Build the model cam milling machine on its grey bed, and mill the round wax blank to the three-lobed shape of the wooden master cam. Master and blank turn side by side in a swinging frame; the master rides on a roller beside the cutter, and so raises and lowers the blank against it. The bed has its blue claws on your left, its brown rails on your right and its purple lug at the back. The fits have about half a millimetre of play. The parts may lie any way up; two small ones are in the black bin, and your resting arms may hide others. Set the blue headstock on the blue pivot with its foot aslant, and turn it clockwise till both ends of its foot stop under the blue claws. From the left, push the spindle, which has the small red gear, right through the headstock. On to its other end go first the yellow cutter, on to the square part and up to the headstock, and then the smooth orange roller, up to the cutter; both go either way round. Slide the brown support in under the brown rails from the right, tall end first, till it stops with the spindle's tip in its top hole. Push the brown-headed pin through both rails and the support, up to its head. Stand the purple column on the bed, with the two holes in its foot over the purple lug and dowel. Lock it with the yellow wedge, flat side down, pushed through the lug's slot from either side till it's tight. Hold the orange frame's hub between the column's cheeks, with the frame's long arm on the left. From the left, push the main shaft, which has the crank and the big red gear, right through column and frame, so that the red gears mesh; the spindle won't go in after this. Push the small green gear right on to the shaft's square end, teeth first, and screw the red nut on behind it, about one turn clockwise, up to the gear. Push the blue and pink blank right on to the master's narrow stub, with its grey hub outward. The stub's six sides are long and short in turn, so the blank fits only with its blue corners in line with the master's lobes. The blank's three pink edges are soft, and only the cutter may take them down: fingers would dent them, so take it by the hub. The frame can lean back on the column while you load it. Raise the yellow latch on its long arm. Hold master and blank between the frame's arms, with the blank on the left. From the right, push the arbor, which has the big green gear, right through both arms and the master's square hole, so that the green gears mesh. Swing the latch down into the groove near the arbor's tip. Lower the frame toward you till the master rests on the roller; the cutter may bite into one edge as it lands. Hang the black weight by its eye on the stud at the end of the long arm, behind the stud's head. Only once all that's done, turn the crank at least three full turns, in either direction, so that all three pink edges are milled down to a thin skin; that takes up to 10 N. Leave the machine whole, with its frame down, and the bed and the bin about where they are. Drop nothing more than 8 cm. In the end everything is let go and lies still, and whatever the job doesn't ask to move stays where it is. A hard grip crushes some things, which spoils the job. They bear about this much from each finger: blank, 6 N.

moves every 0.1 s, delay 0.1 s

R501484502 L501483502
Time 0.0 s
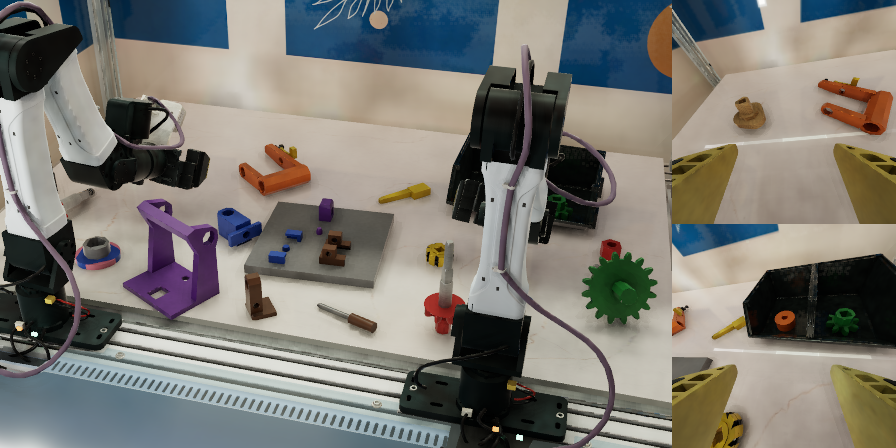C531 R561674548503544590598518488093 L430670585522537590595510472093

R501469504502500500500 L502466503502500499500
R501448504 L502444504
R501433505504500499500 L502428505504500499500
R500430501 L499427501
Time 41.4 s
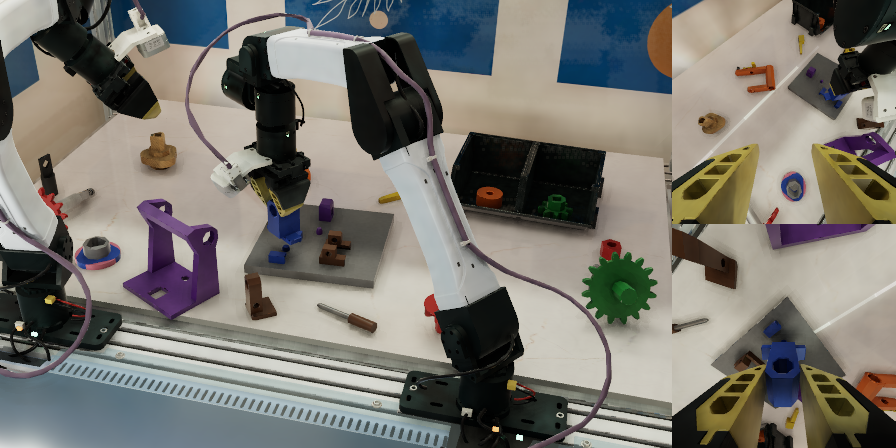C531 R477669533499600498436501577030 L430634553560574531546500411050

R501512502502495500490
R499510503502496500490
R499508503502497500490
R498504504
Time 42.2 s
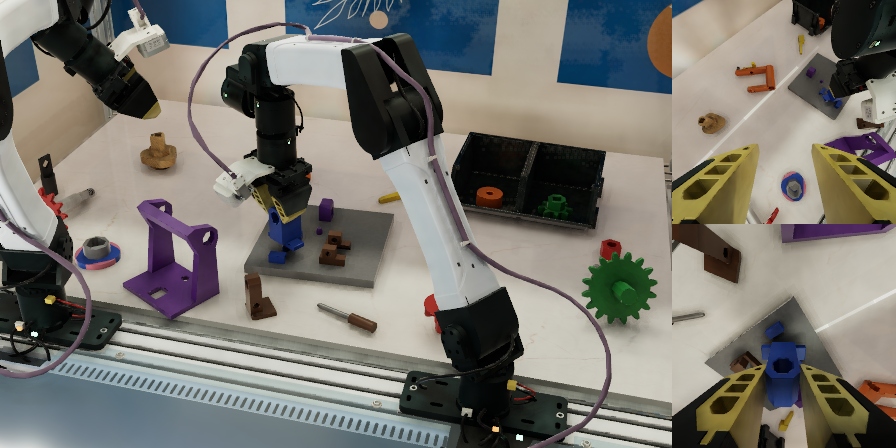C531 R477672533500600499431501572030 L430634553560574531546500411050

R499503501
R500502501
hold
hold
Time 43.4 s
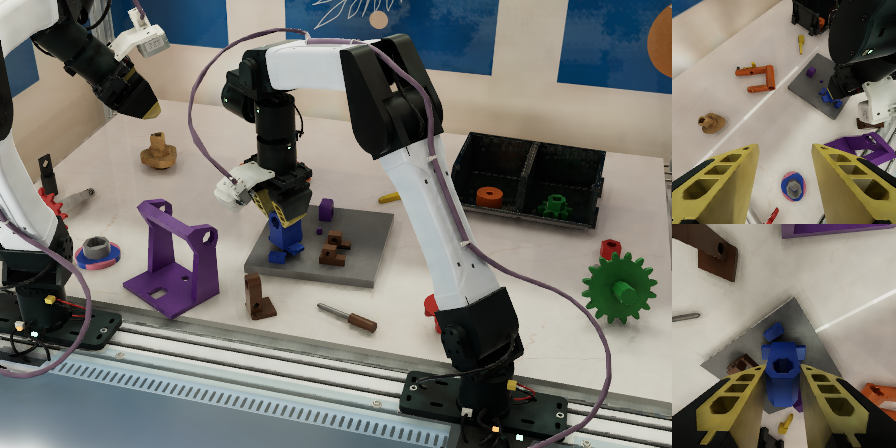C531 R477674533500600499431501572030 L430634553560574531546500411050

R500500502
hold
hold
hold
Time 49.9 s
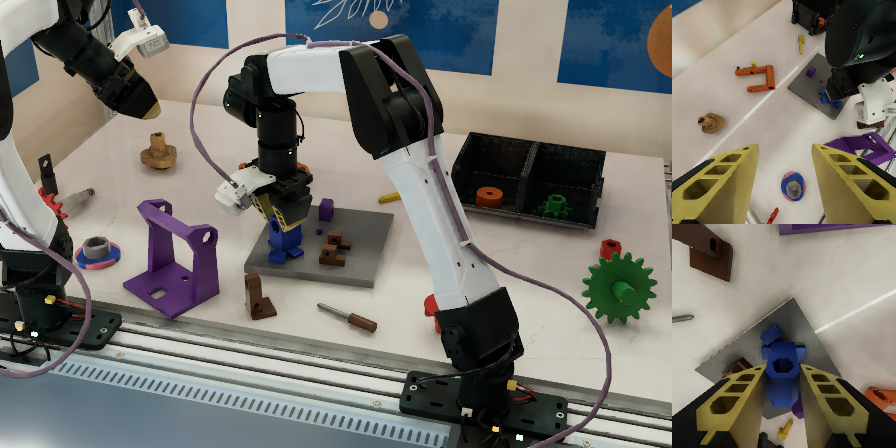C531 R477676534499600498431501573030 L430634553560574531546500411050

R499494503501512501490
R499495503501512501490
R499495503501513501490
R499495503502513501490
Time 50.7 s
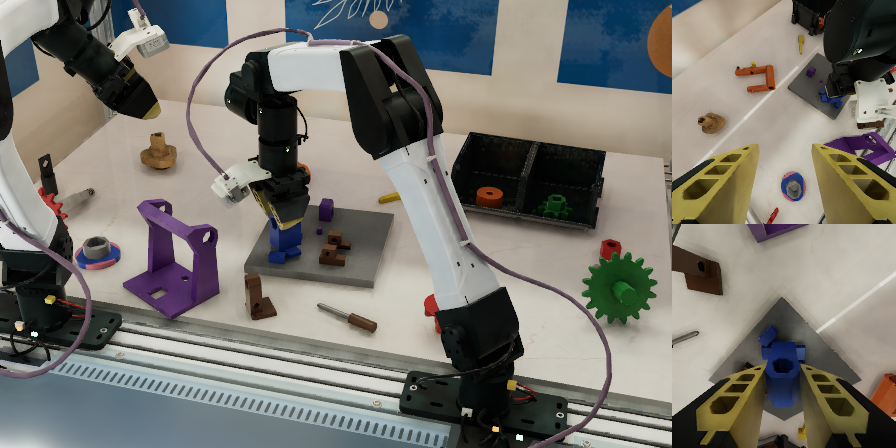C531 R477675534498600497447501585030 L430634553560574531546500411050

R500496503501517500490
R500496503501518500490
R499496503501523500490
R499496503501528500490
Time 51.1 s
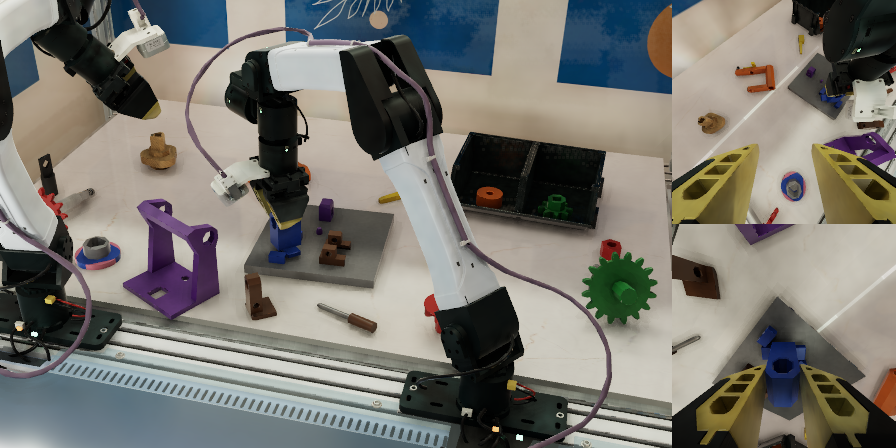C531 R477675534498600497451501587030 L430634553560574531546500411050

R500496504501533500490
R500496504501538500490
R500500500500500500490
R500500500500500500490
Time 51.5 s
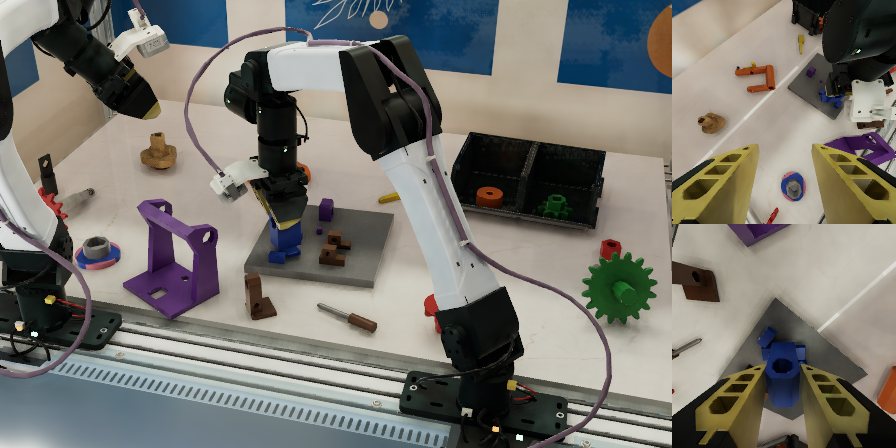C531 R476675534498600497455502589030 L430634553560574531546500411050

hold
hold
hold
hold
hold
R500500500
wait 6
R500491501503501501490
R499483502507503503490
R499483502507505503490
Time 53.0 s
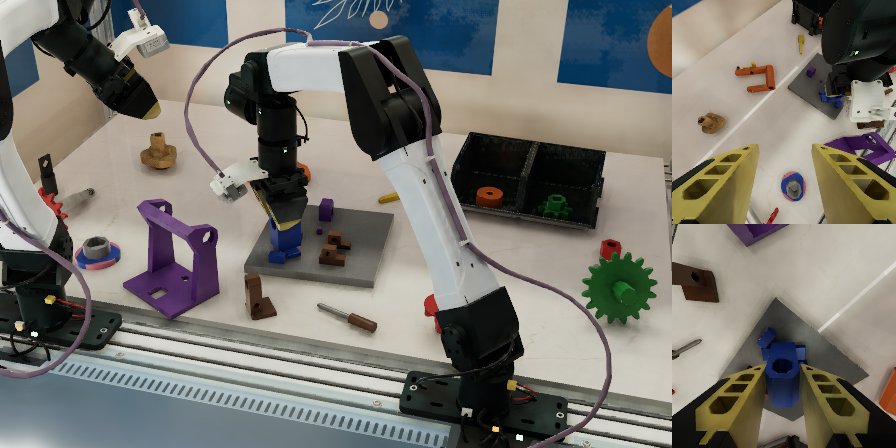C531 R476675534498600497455502589030 L430634553560574531546500411050

R499484503506508503490
R498484504506511502490
R498484505505514502490
R497485505505518503490
R497485506505521503490
R496485507505525503490
R496485508505529503490
R495486509505533503490
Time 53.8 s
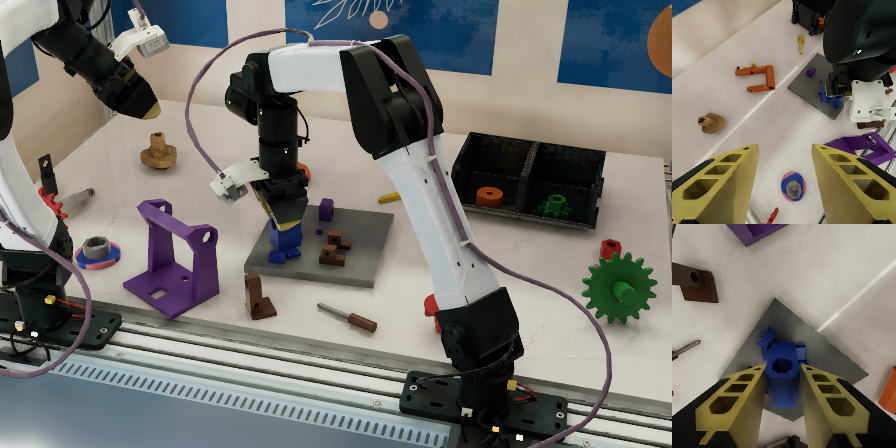C531 R476675534497600498455501589030 L430634553560574531546500411050

R500500500500500500490
R500500500500500500490
hold
hold
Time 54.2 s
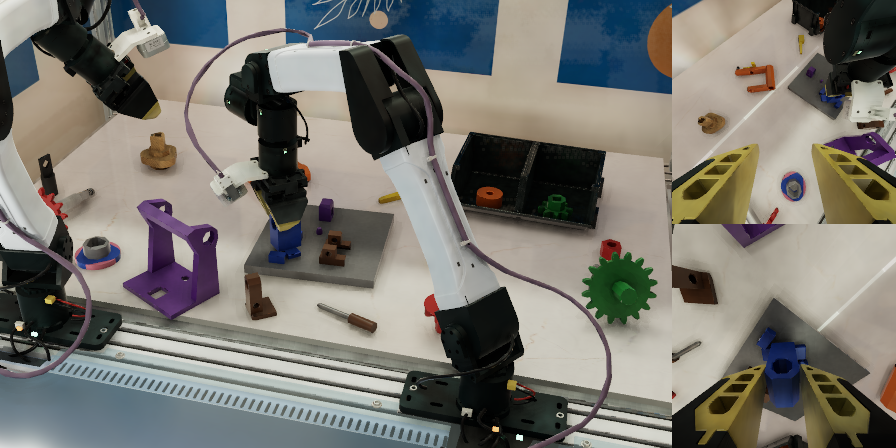C531 R476675534497600498457501590031 L430634553560574531546500411050

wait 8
R500499500501496500490
R500498500501493500490
R500496500502490500490
R500495500503488500490
R500493500503487500490
R500491500504486500490
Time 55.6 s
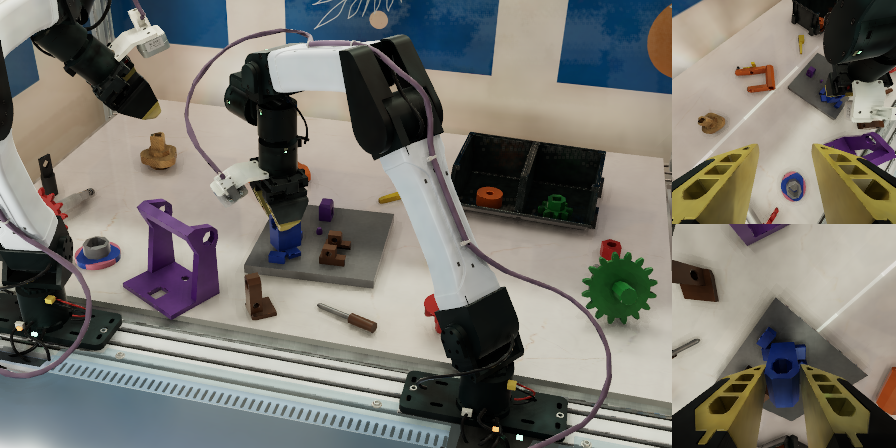C531 R477675534497600498452501588031 L430634553560574531546500411050

R500494500504493500490
R500496500503500500490
R499496502503506500490
R499495503503509500490
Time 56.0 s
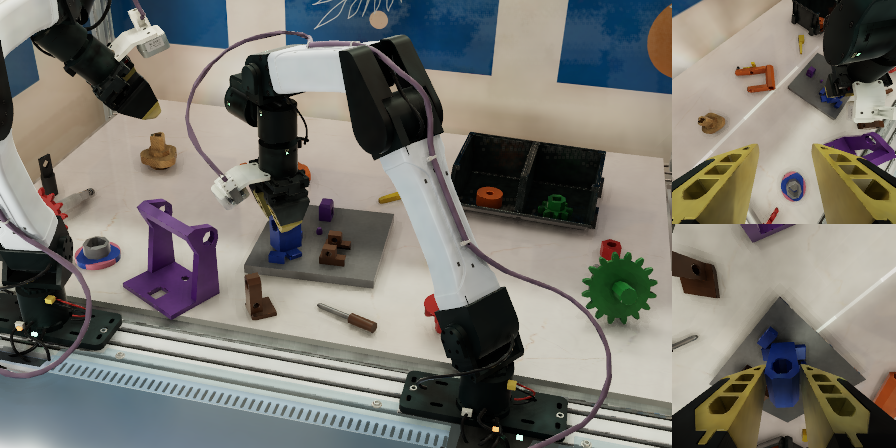C531 R477676534497600498451501587031 L430634553560574531546500411050

R498495504503511500490
R498496504503513500490
R497495505503514500490
R497495506503516500490
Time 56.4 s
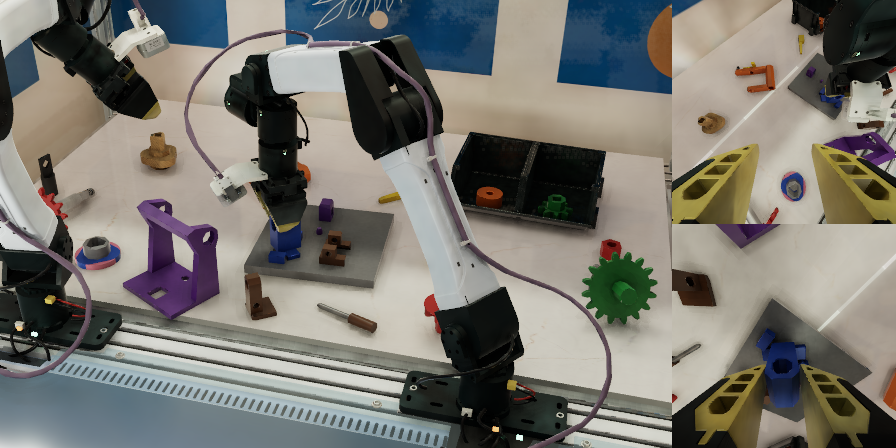C531 R476676534497600498461501592031 L430634553560574531546500411050

R496494507503517501490
R496493508503517501490
R496493508503518501490
R496493507503518501490
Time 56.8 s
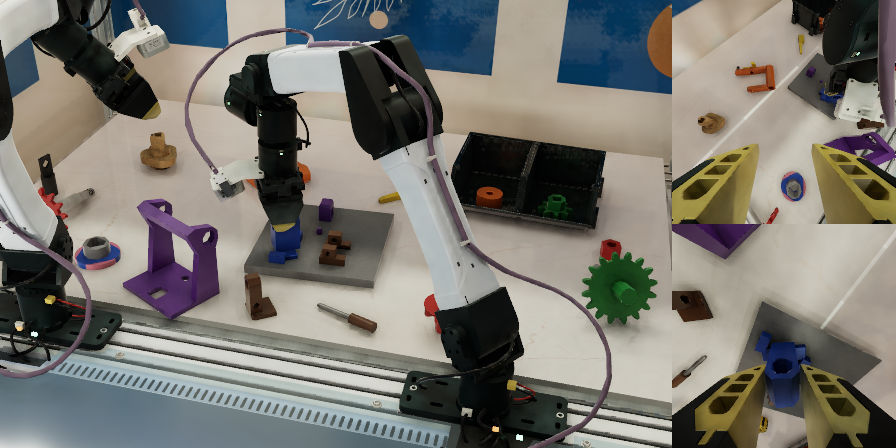C531 R476676534497600499477501597031 L430634553560574531546500411050

R497493507503518501490
R497494508503518501490
R497494508503518501490
R497493508503517501490
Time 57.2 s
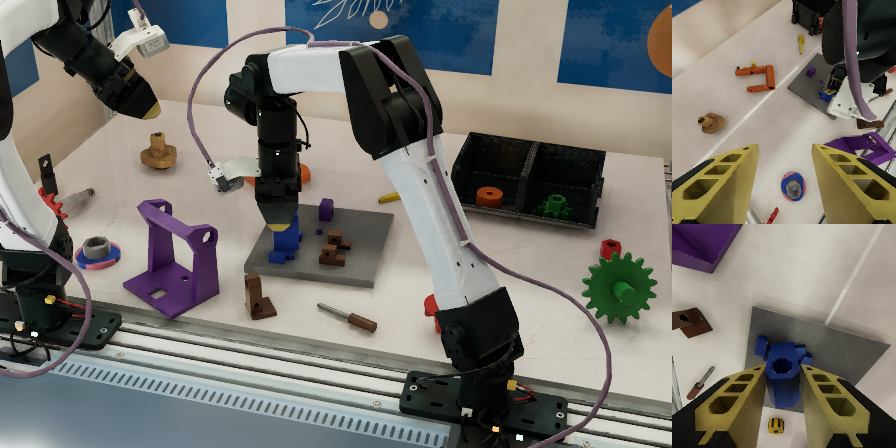C531 R476676535497600499497501600031 L430634553560574531546500411050

R498493508503516500490
R498493507503516500490
R498494507503515500490
R498493507503514500490
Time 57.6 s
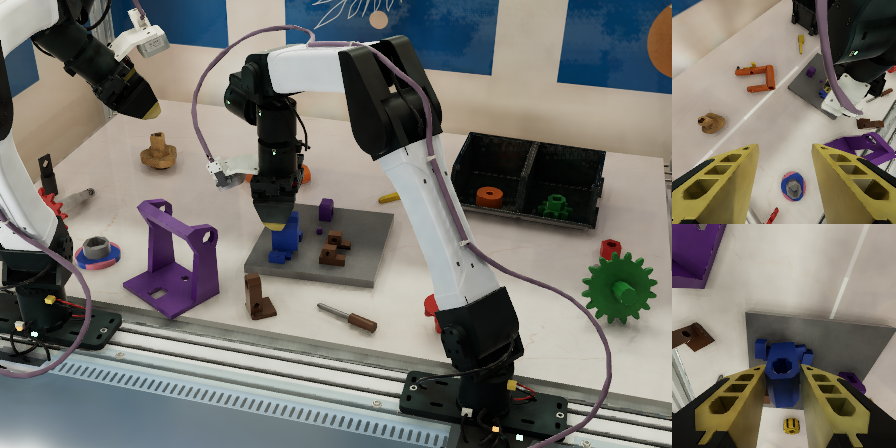C531 R476676535497600499511501599031 L430634553560574531546500411050

R498494507503513500490
R499494507502512500490
R499493507502511500490
R499493507502511500490
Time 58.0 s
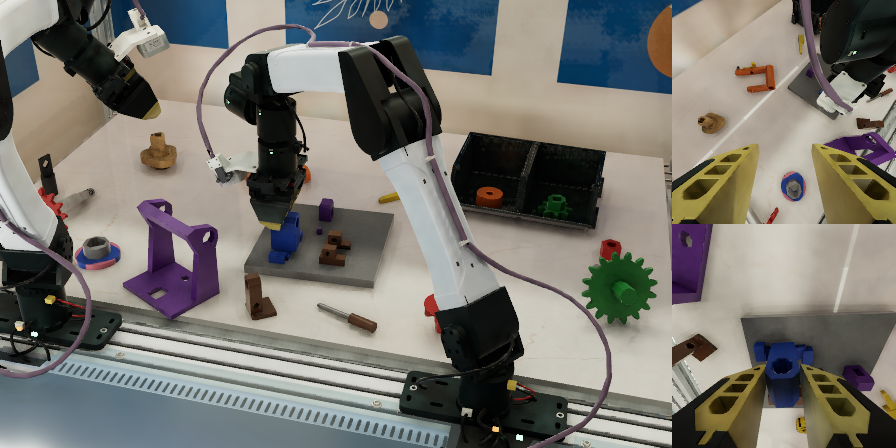C531 R476676536497600500526501597031 L430634553560574531546500411050

R500495505502510500490
R500496504502512500490
R500499502502514500490
R500501501501515499490
R500502500501516499490
R501502500501516499490
R501502500501516499490
R501502500501516499490
R501502500501516499490
R500502500501515499490
R501502500501515499490
R501502501501516499490
R501502501501516499490
R500501500500508500522
R500500500500500500522
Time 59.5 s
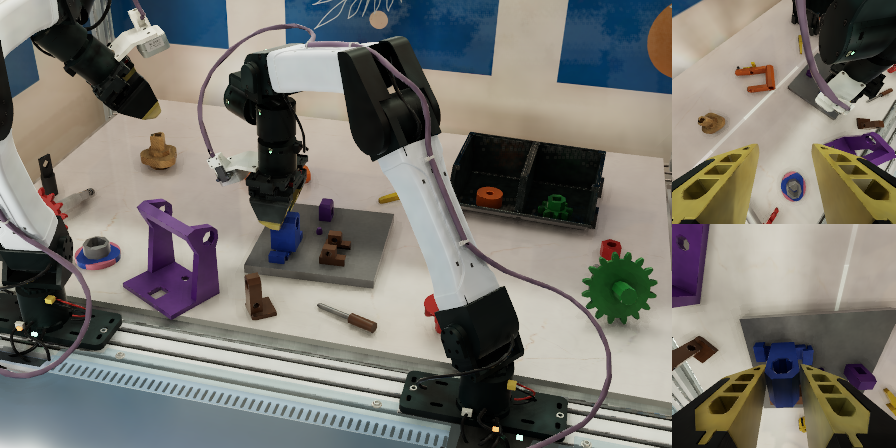C531 R476676536498600499528501596032 L430634553560574531546500411050

R500500500500499500518
R499499501501494500500
R499499501501494500500
R499499501501494500500
R501481502502494501492
R503462503503495502492
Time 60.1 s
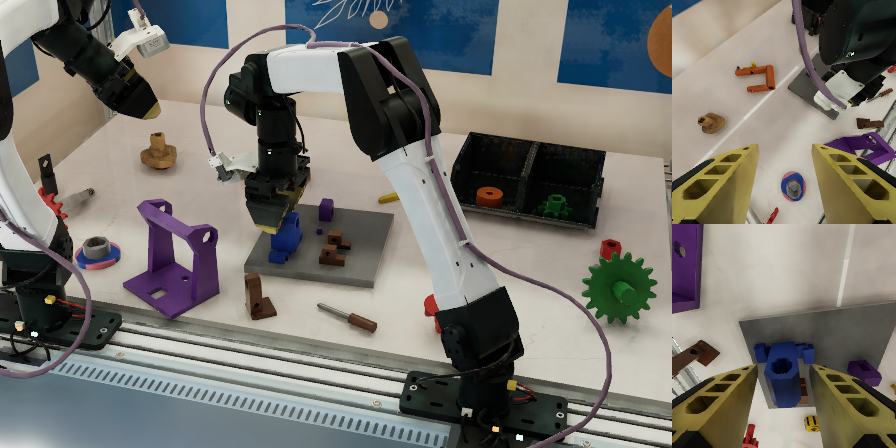C531 R476676536498600499532502595050 L430634553560574531546500411050

R520448498503501503500
R538439493503506503500
R554440484502510503500
R560444479502513503500
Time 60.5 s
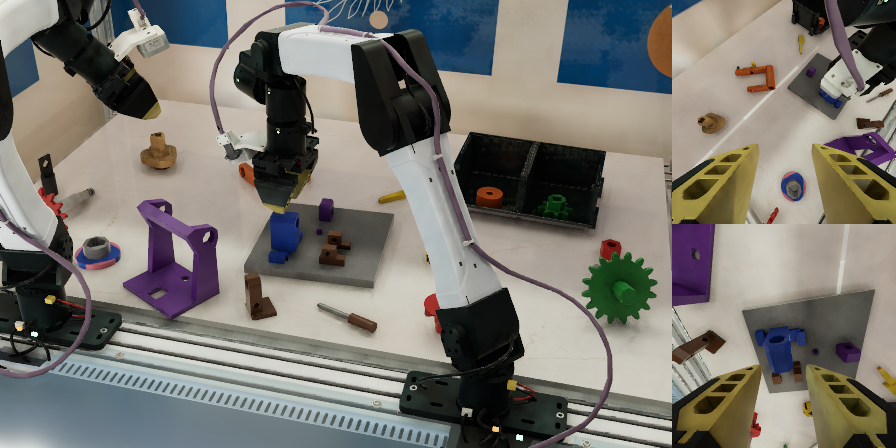C531 R484663536495600502538500592044 L430634553560574531546500411050

R552457475502511503500
R544468475501510503500
R536475477501508503500
R535477476502508504500
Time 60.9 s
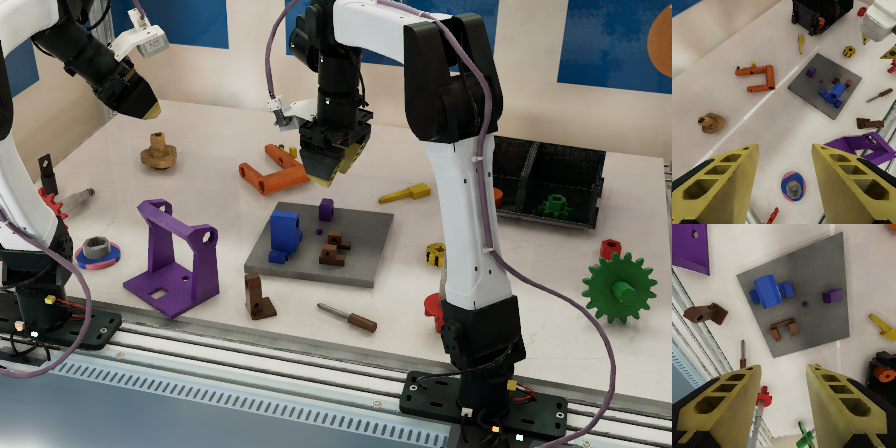C531 R499653529494600504552500585044 L430634553560574531546500411050

R535478474503509504500
R534478474503509504500
R532479473504509504500
R532483471504509504500
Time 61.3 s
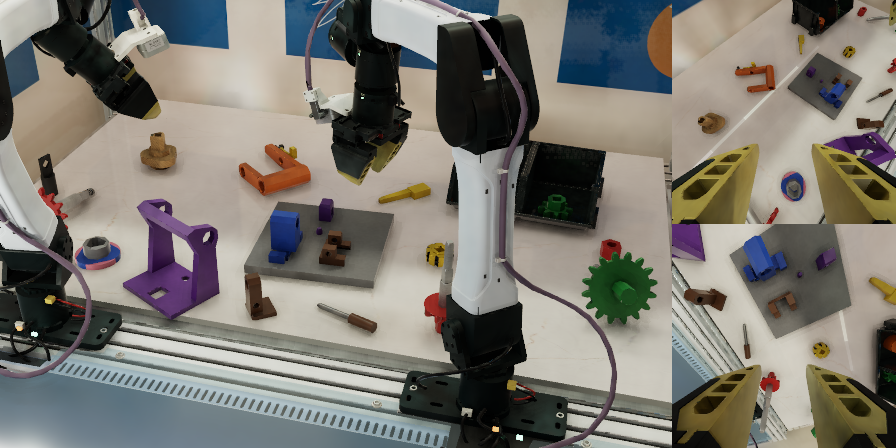C531 R511648522491599507563500578044 L430634553560574531546500411050

R531487469503509503500
R530489468504509504500
R529491466504510504500
R527494465504510504500
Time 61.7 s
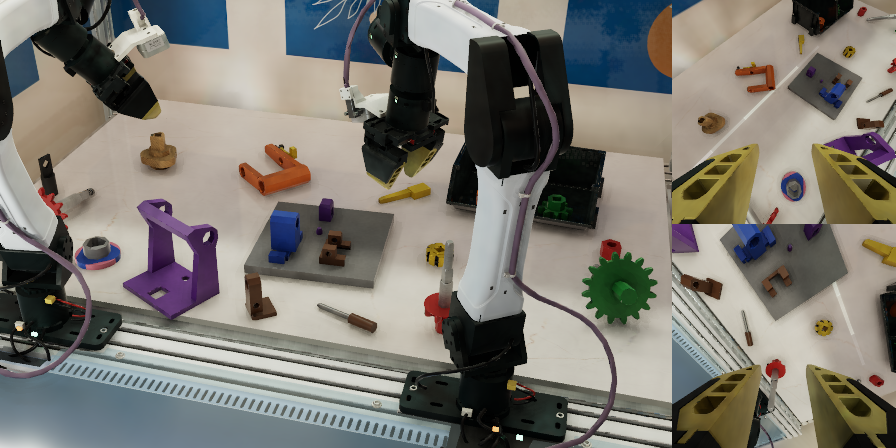C531 R520646514490599510572500570044 L430634553560574531546500411050

R525497465504510504500
R523501464504510503500
R522504463504510503500
R513501475503506502500
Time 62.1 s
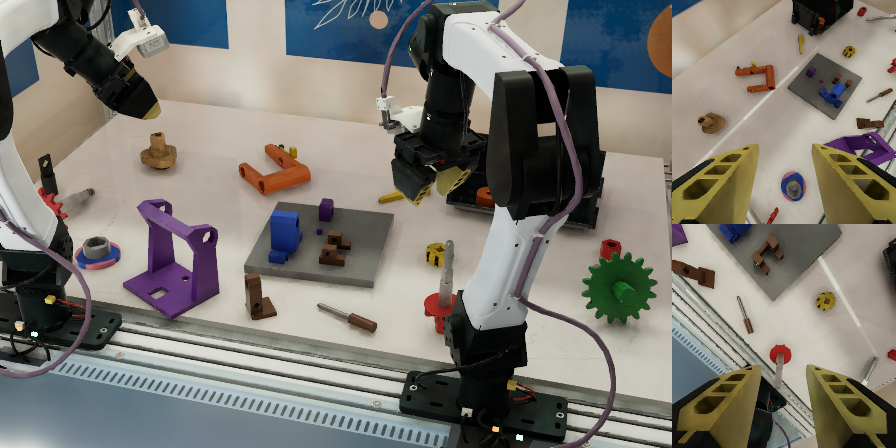C531 R529647502489598515581500559044 L430634553560574531546500411050

R510502479504505502500
R508505482504505502500
R510508481504506502500
R508504486506505503500
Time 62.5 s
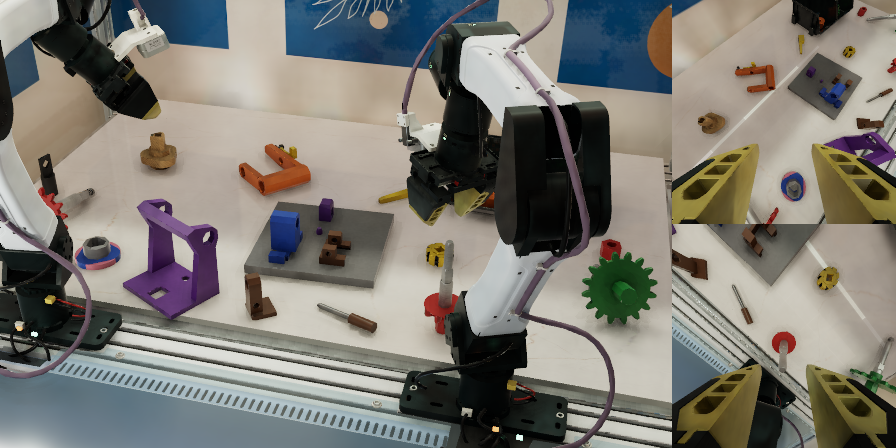C531 R533649494489598517586501551044 L430634553560574531546500411050

R506502490506503502500
R503501494505501502500
R501502496504499501500
R500503498504498501500
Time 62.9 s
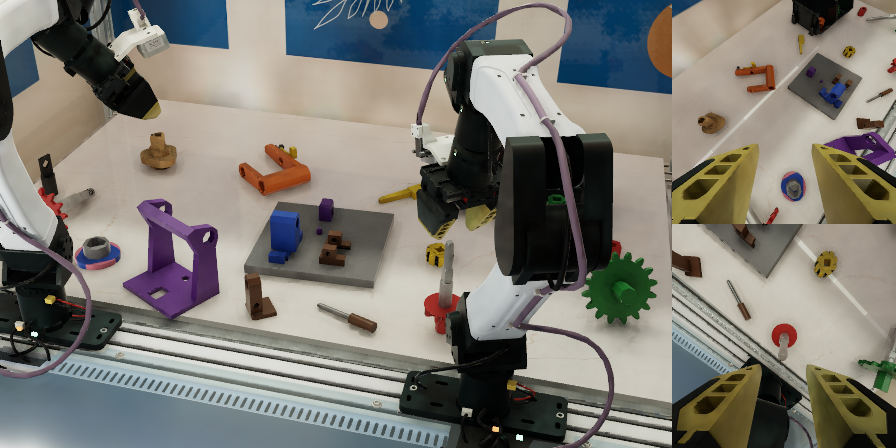C531 R535651490489597519589502545044 L430634553560574531546500411050

R500505499504498501500
R500505500505498501500
R500504502506498501500
R499502504506498500500
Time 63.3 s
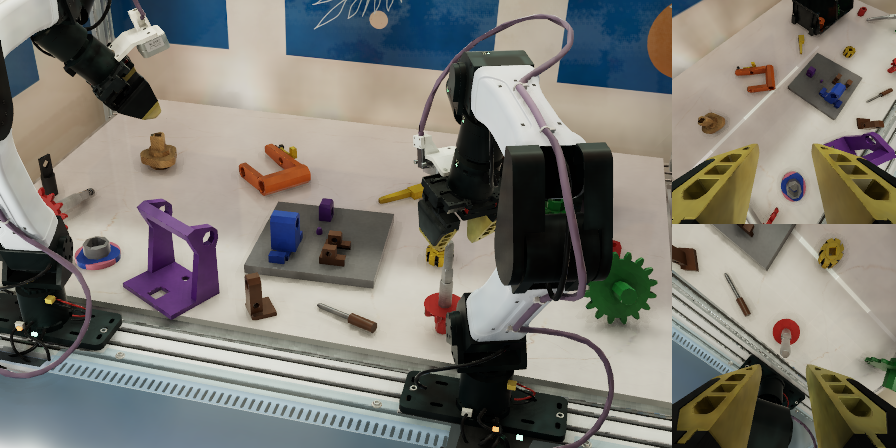C531 R535654487488598518590503544044 L430634553560574531546500411050

R499499506506498500500
R499497507506497500500
R500496507506497500500
R499496506506496500500
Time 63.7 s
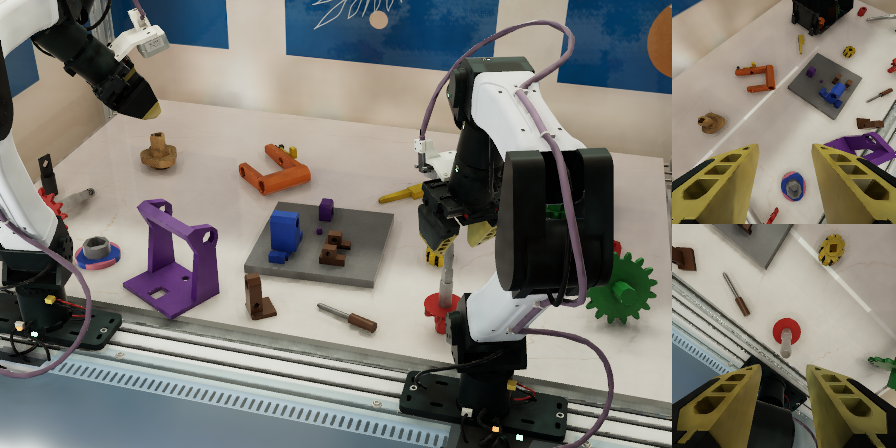C531 R535655487488598518590503543044 L430634553560574531546500411050

R499496506506496500500
R499497505505497500500
R499498504503497500500
R500499502502497500500
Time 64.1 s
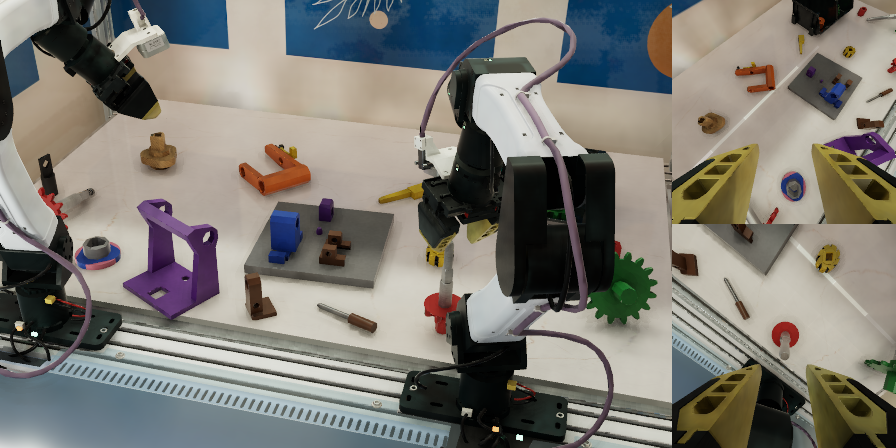C531 R535654488488597522590501544044 L430634553560574531546500411050

hold
hold
hold
hold
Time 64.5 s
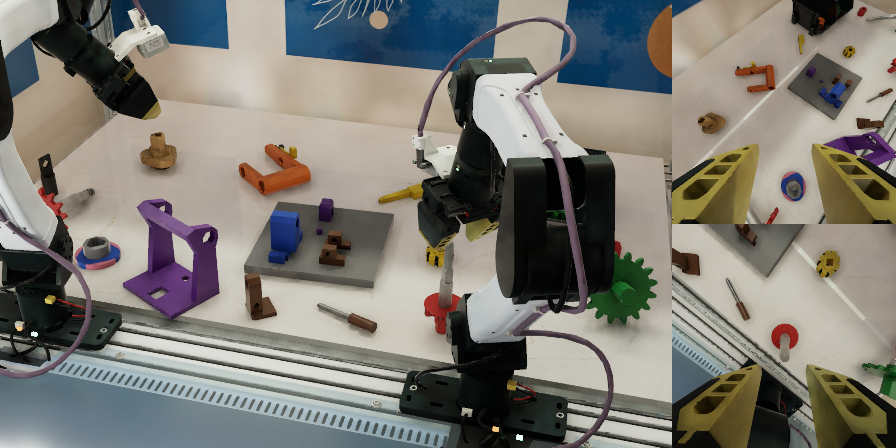C531 R535654489487596523589501546044 L430634553560574531546500411050

hold
R499503501
R499506502
R498509503500500499500
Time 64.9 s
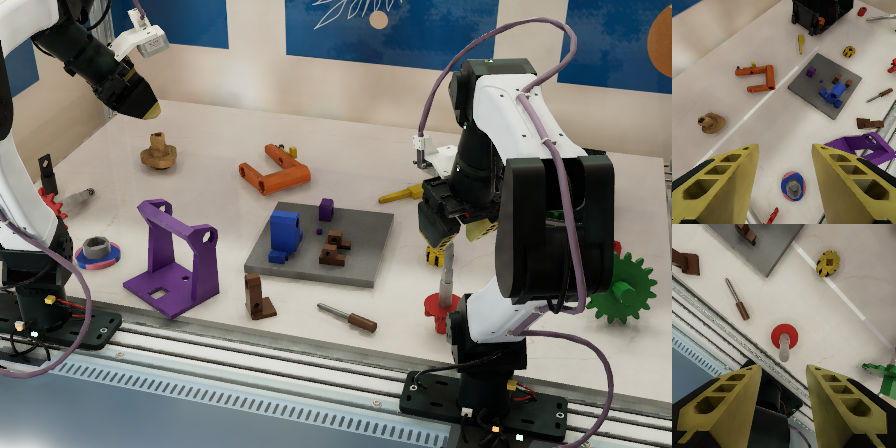C531 R535654489487596523589501546044 L430634553560574531546500411050

R497510505
R498511506
R499512506500501498500
R499512506
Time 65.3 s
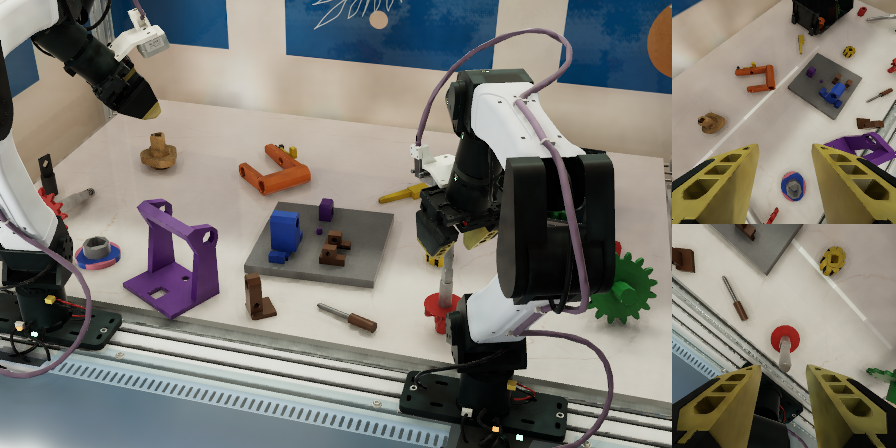C531 R535659489487597523588501547044 L430634553560574531546500411050

R500511506
R501509506
R501509506
R501509505
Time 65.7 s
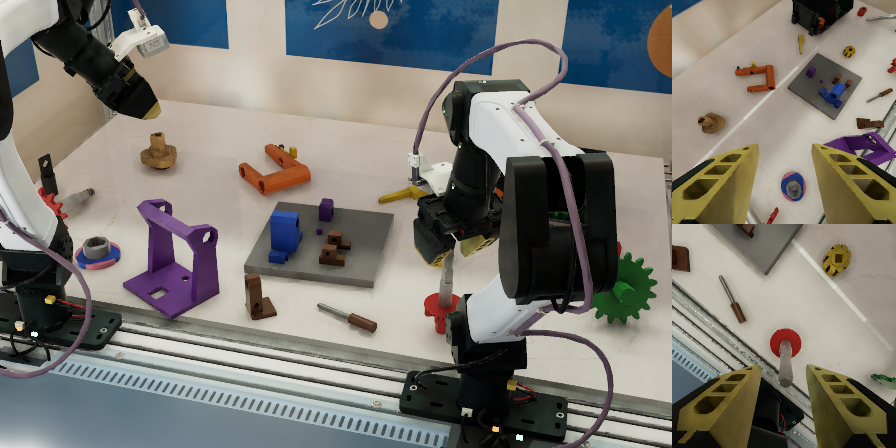C531 R534661490487596523588501547044 L430634553560574531546500411050

R501508504
R501507504500502499500
R501506505500503499500
R501505504
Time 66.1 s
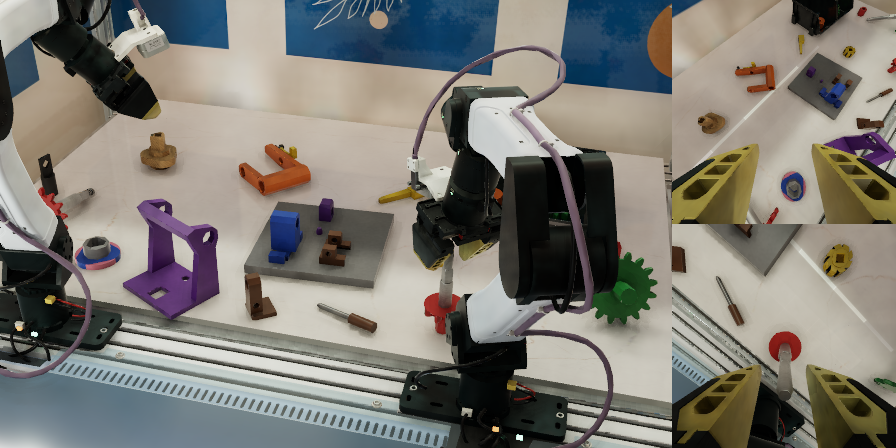C531 R534663491487596524588501547044 L430634553560574531546500411050

R501503503
R501502502
R501502502
R501503501
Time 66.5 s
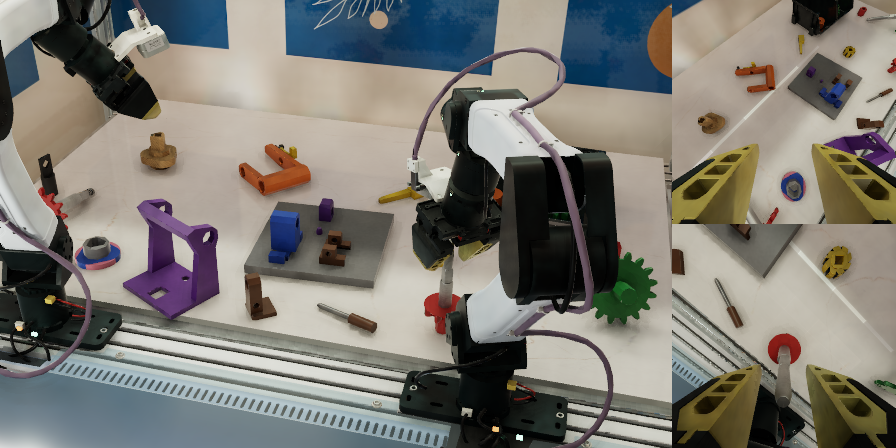C531 R534664492486596525588500547044 L430634553560574531546500411050

R501502501
R501502500
R502502500
R502501500
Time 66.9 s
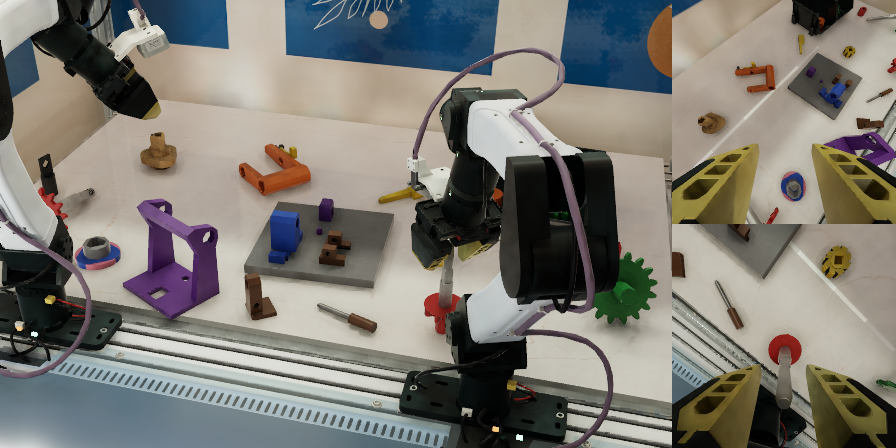C531 R533664492486596525589501545044 L430634553560574531546500411050

R502501500
hold
hold
hold
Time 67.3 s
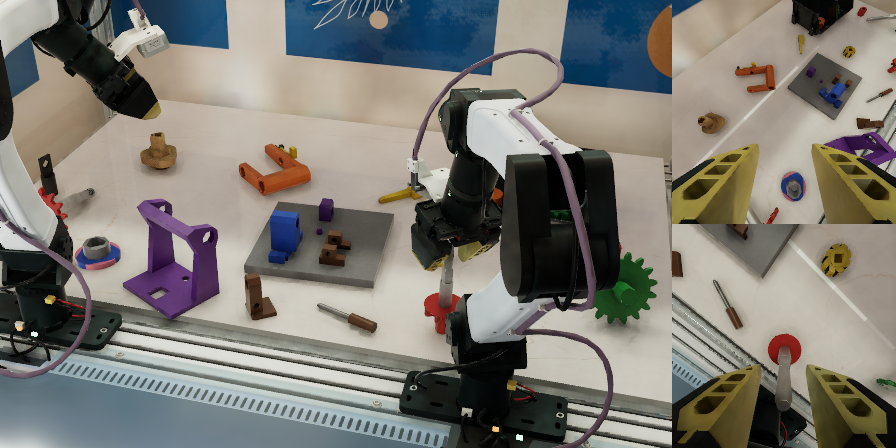C531 R534664492487596524589501545044 L430634553560574531546500411050

hold
R499500500500499501460
R497499499500499501460
R497499499500499501478
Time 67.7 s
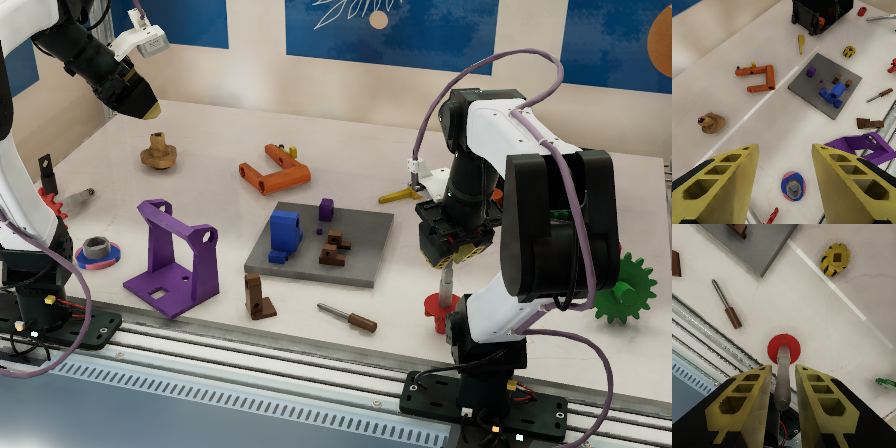C531 R534664492488596524589500545011 L430634553560574531546500411050

R498499499500499500489
R499489499499500501489
R499479498498500501489
R500472499499500501490
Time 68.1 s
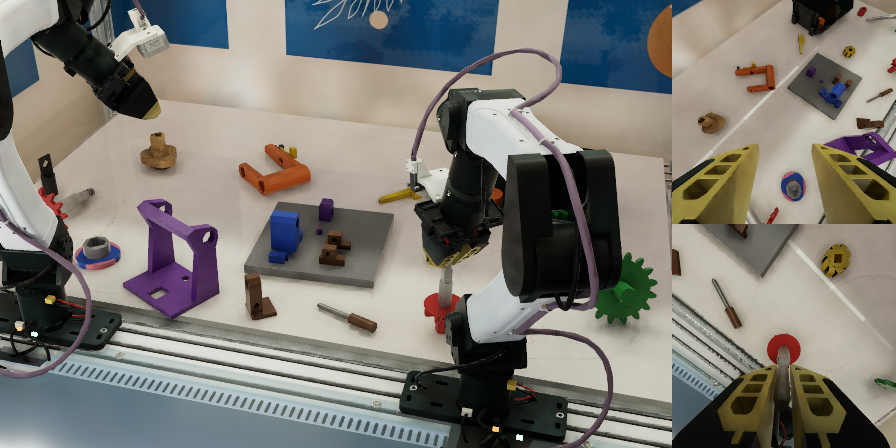C531 R534664492488596524589500546011 L430634553560574531546500411050

R500468500501501501490
R500478498
R500486496
R501492495
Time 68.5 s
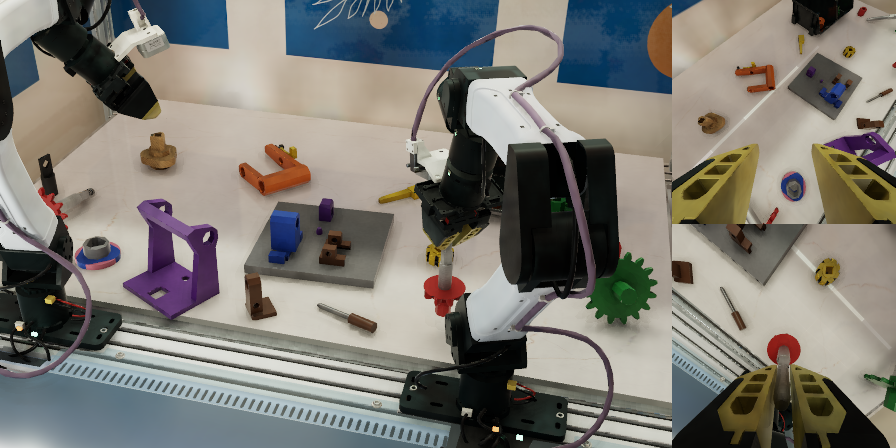C531 R534658493488596524589500545011 L430634553560574531546500411050

R500492496
R500492498
R500491499
R500492499
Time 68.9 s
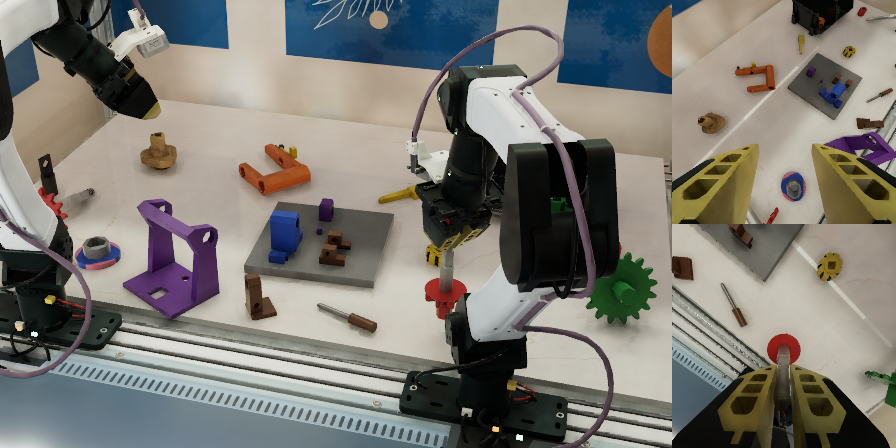C531 R534657492488597523589500545011 L430634553560574531546500411050

R500495499
R499498499
R499500499
hold
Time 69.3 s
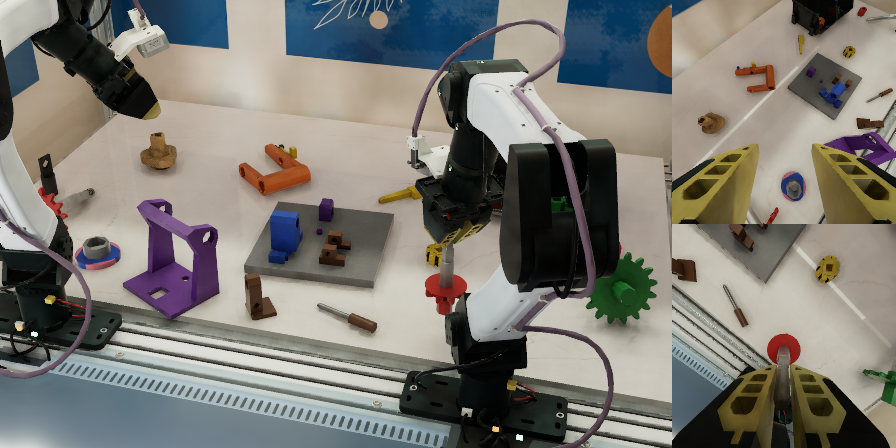C531 R534656492488597523589500545011 L430634553560574531546500411050

hold
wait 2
R495497511504502503490 L502504503498502500500
R491495521506505506490 L504509505497503500500
R486494531507509510490 L507509506497505500500
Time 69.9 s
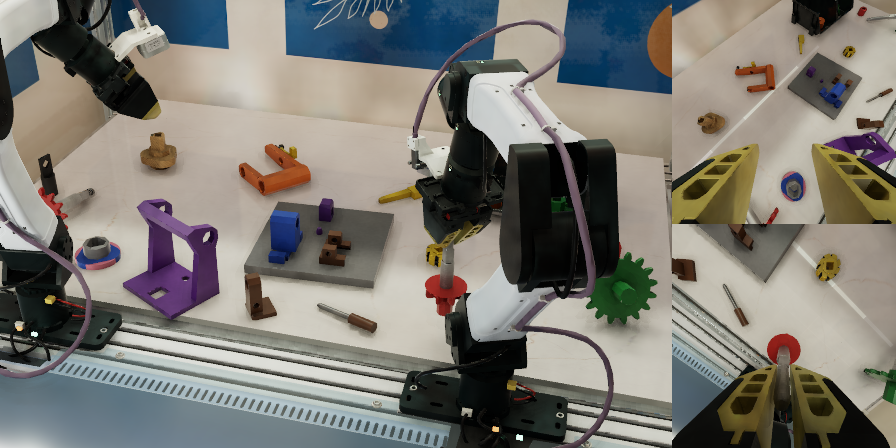C531 R534656492488597523590501544012 L430634554560574530546499411050

R481492538508512513490 L509506505499507499500
R478492543508515516490 L511502505501509498500
R475491545508516517490 L513500506502510497500
R473490547508517519490 L514499508503511497500
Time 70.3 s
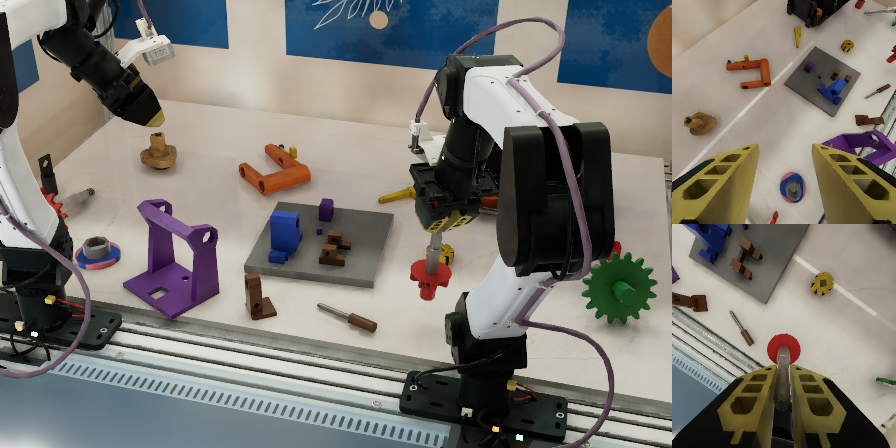C531 R530655500482594527594509532012 L432639555560576524543495410050

R472487548508517520490 L515498509504511496500
R472487549507517521490 L515497511505512496500
R472488548507517521490 L516498512505513495500
R471487547506516522490 L517499513505514495500
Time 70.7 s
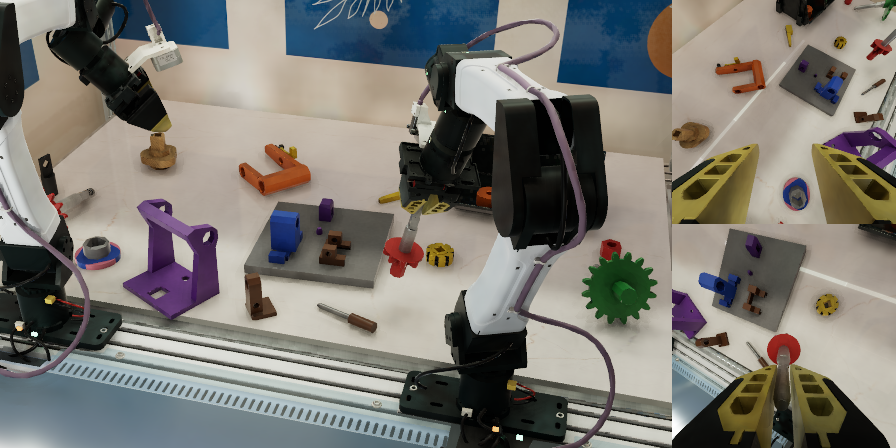C531 R524654512473590534596523514012 L434641556563576518535493406050

R471486547506516523490 L517500512505514494500
R470485548505515523490 L518501511505514494500
R469485547505515524490 L518501511505514494500
R469485546505514524490 L518501511505514494500
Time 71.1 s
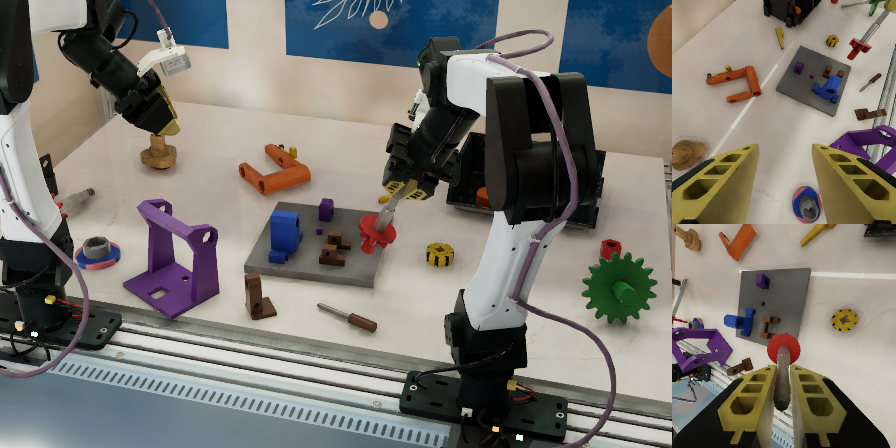C531 R518653523464585539592540497012 L438644559566574511524493403050

R469485545504513525490 L518502511505513493500
R469485545503512525490 L518503510505513493500
R468486545503512525490 L518504509504513493500
R467490542502511525490 L519504509504513492500
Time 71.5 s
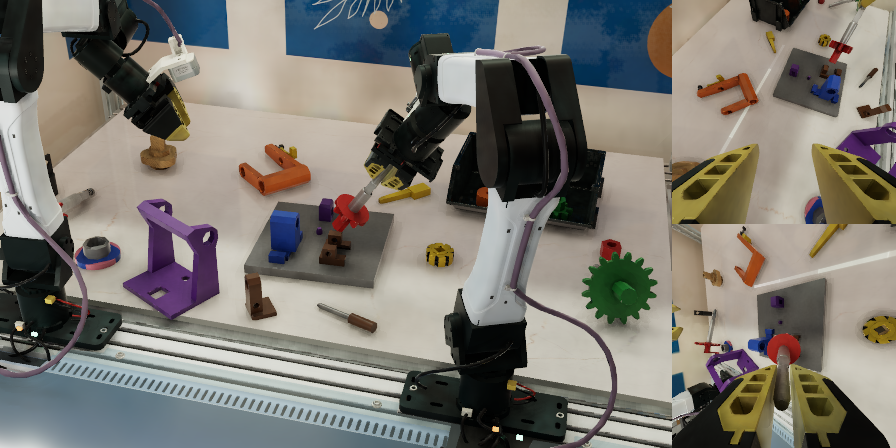C531 R511653533455578543580557481012 L441648562570572504513493401050

R467493540501510526490 L519505508503513492500
R468498536500510526490 L518505507503513492500
R469503533498509525490 L518506507503513492500
R469506529497508525490 L518507506503513491500
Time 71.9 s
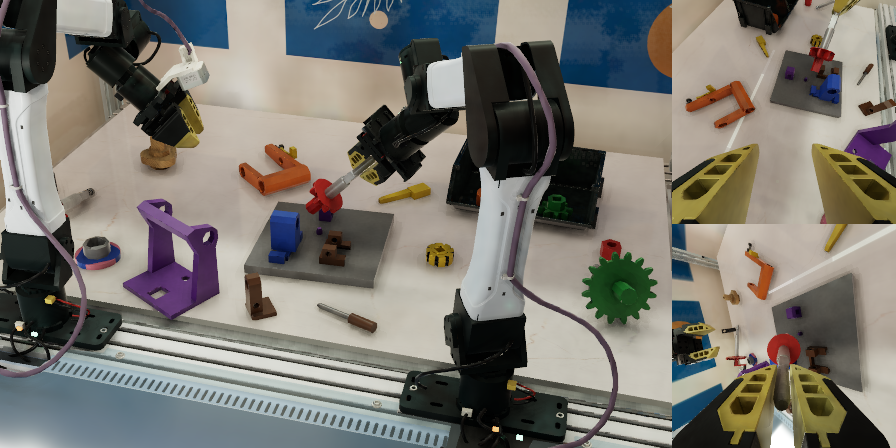C531 R503654544444569547561572466012 L445652564573568496501494400050

R470510526496507526490 L519508505503513491500
R470510523495507526490 L519509504502512491500
R470507522495506526490 L520509504502512490500
R470504520495505526490 L520510504502512490500
